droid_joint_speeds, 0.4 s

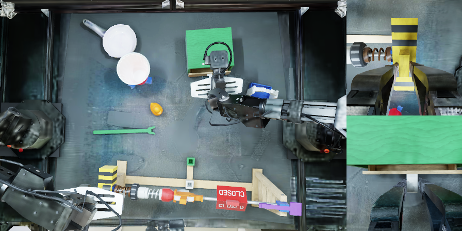R joints -11 9 32 -45 47 107, 172 -127 42, 54 6 -84, 8 -100 -2, 16. L joints -27 -4 9 -4 84 65, -160 173 207, -8 1 -100, 4 100 1, 13. Camera -9 -22 846, 7 2 -100, 1 -100 -2

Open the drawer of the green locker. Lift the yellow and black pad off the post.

[0.36, -0.05, 0.06, 0.07, 0.18, 0.26, 1.00, -0.06, -0.04, -0.46, 0.00, 0.49, -0.10, 1.00]
